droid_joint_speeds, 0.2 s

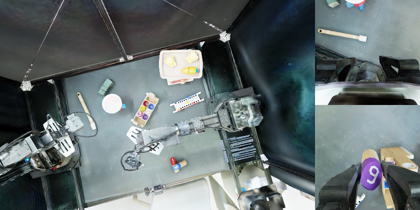R joints 0 14 -13 8 79 -43, -29 -9 211, -12 15 -98, 73 68 1, 24. L joints 19 -32 27 1 89 -5, 74 279 253, 4 -9 -100, -92 -39 0, 45. Camera 41 -83 1002, 9 -3 -100, -25 -97 0

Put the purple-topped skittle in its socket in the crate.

[-0.39, -0.20, 0.30, -0.10, -0.29, 0.79, 1.00, 0.00, 0.00, 0.00, 0.00, 0.00, 0.00, 0.24]
